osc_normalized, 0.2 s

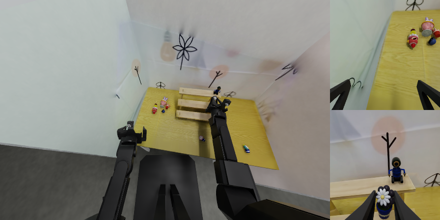R 576 -292 200, 98 -17 -1, -17 -98 -12, 27. L 402 205 150, 82 10 -56, 2 -99 -15, 99. Base. Camera 220 26 676, 50 0 -86, 0 -100 0

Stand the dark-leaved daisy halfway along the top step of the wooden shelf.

[0.016, 0.129, -0.020, -0.078, -0.062, 0.082, 0.81, 0.000, 0.000, 0.000, 0.000, 0.000, 0.000, -0.98, 0.000, 0.000, 0.000]
